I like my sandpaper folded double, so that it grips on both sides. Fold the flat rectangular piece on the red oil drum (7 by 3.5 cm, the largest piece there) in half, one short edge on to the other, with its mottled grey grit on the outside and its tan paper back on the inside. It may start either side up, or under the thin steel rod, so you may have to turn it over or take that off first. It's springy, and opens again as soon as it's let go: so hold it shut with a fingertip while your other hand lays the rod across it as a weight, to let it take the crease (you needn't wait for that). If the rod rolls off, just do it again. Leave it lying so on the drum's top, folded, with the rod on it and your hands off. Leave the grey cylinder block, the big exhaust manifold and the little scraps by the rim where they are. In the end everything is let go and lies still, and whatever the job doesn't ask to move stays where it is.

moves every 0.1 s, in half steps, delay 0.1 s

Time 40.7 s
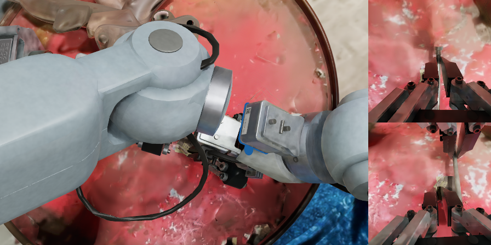C571 R475669295433572518527500596009e611585289 L466667305483597515530491595007e413551248

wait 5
L500504500
L500508500
L500508500
L499508498
L499508498
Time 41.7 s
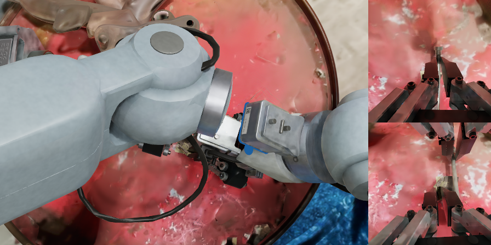C571 R475669295433572518527500596009e611585289 L466668304483597515531491595007e413551248

L499506498
L499504498
L497506495
L497504495
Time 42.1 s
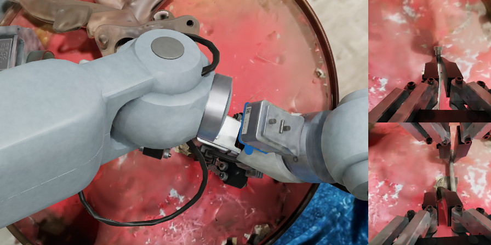C571 R475669295433572518527500596009e611585289 L466669304483597515531491595007e413551248

L496504493
L496506493
L500500500
hold
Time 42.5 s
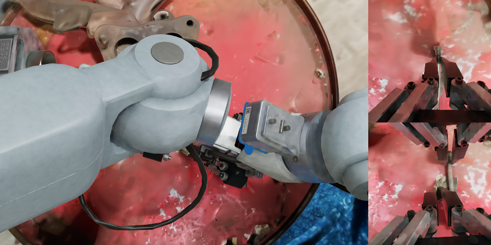C571 R475669295433572518527500596009e611585289 L466670303483597515531490595007e413552248

hold
hold
hold
L500496500
L498494499
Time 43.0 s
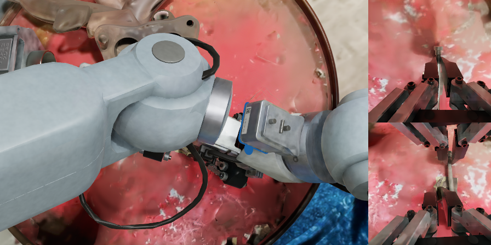C571 R475669295433572518527500596009e611585289 L466670303482597515531491595007e413552248

L499496496
L498498493
L499500496
L499502498
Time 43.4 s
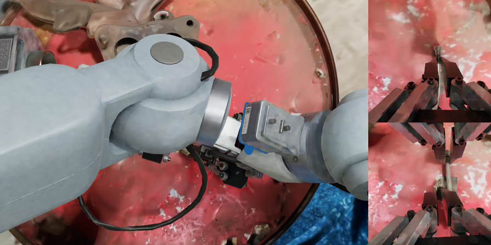C571 R475669295433572518527500596009e611585289 L466669303482597515530491595007e413551247

hold
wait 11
R501500498500500500514 L500502500
R499500496
R499498496500500500506
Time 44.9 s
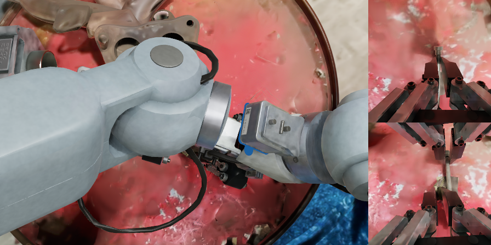C571 R474669294433572518526501596014e611585289 L466670303482597515530491595007e412551247

R499498498
R499494498
R498490493
R499480489e507504496
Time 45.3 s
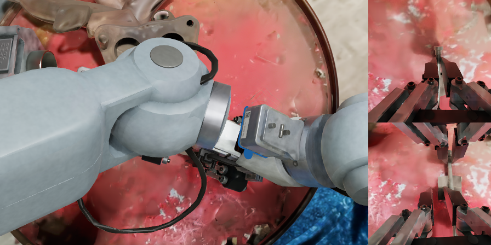C571 R475669294433572519527500596017e611585289 L466670302482597515530491595007e412551247

R500470487e511500497
R503466489
R509468490
R512468495
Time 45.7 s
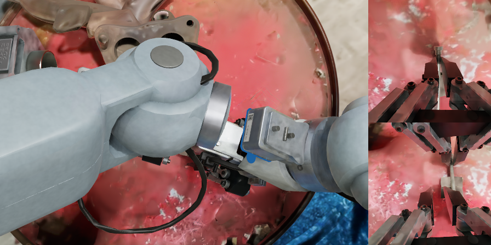C571 R476664292433572518527500596017e613585289 L466670302482597515530491595007e412551247

R510470495
R508470494
R508474494e510476509
R506478495e507474511
